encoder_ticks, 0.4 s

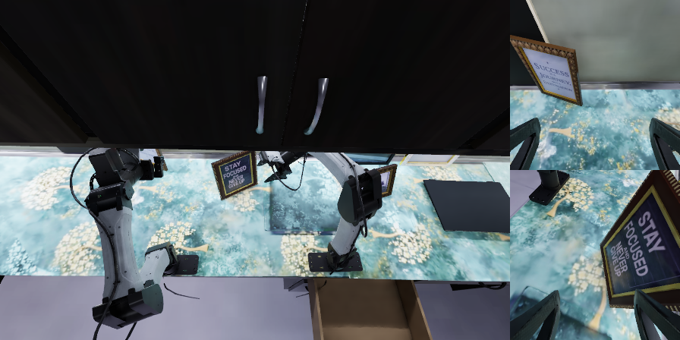R joints 24 104 92 -67 -50 -85, 286 -42 390, -20 75 -63, 93 35 12, 69. L joints 18 51 65 -47 15 11, 276 351 496, 84 -1 -54, -2 -100 -1, 98. Camera -158 13 1112, 53 -3 -85, -2 -100 2
2322,3228,3097,1281,1482,1086,69,2249,2633,2788,1508,2223,2174,98

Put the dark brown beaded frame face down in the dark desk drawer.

2244,3345,3245,1299,1493,1388,70,2249,2633,2788,1508,2223,2174,98
